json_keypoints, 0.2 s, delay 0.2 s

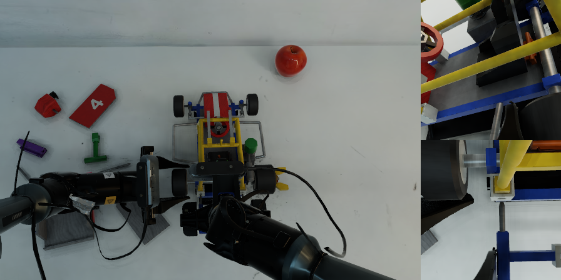R 314 -2 81, 39 2 -92, 3 -100 0, 87. L 386 76 66, 27 -86 -44, -87 -3 -49, 54. Camera 97 23 684, 53 0 -85, -1 -100 0
{"right": {"points": [266.2, -3.9, 190.9, 311.8, 51.6, 80.9, 315.4, -55.4, 80.4]}, "left": {"points": [353.3, 178.5, 118.1, 354.1, 74.6, 47.6, 418.2, 76.5, 84.0]}}

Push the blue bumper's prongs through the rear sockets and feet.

{"right": {"points": [275.8, -2.4, 191.4, 321.8, 32.4, 81.1, 324.0, -33.7, 81.0]}, "left": {"points": [353.3, 178.4, 118.2, 371.7, 75.1, 57.6, 400.7, 76.0, 74.1]}}
